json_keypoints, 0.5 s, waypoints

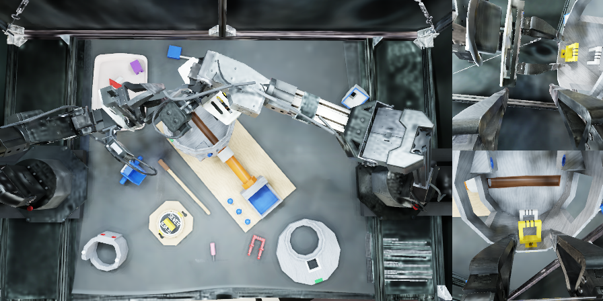R 188 23 169, 0 1 -100, 76 65 1, 41. L 189 126 226, 28 -96 5, -14 -10 -99, 53. Camera 7 6 846, 10 -2 -99, 0 -100 2
{"right": {"points": [187.7, 21.1, 289.0, 164.6, 3.0, 168.7, 210.9, 42.5, 169.3]}, "left": {"points": [155.4, 241.6, 220.0, 183.6, 123.0, 190.6, 193.9, 130.0, 262.2]}}

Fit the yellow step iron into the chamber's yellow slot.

{"right": {"points": [191.2, 25.9, 284.4, 162.0, 1.5, 166.4, 209.3, 41.3, 162.8]}, "left": {"points": [155.3, 241.4, 220.1, 183.5, 122.8, 190.6, 193.7, 129.8, 262.3]}}
